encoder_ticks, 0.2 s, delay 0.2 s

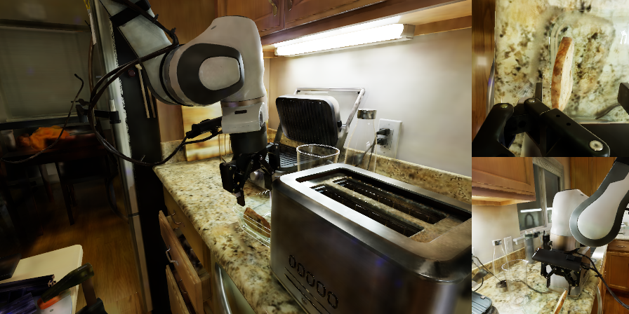R joints -9 4 15 -142 -3 155 90, 508 60 111, 14 2 -99, 98 15 15, 78. Camera 249 -345 351, 44 84 -30, 88 -47 -2
1948,2090,2221,428,2017,3812,3069,78

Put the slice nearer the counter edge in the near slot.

1948,2135,2215,441,1989,3841,3092,78
